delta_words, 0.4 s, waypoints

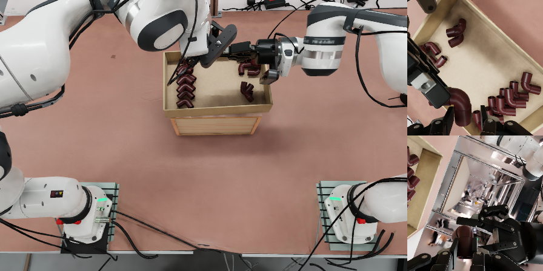R 35 635 483, -100 -1 -1, 1 -93 -37, 22. L -10 646 484, 15 97 20, -67 24 -70, 40. Camera 1047, -2 95 32, 100 2 0

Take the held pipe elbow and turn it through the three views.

R left 2 near 3 tipaway 0 close 22 L left 1 up 6 near 1 cw 1 close 1
